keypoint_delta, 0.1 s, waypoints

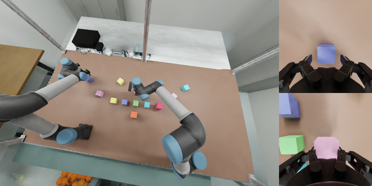R -24 871 264, 0 100 0, 13 0 99, 50. L -641 882 450, 0 100 -1, 77 0 64, 85. Camera 959, 0 96 27, 100 0 0

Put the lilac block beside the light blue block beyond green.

R500535500505501540495501461 L500531499500500502500501502
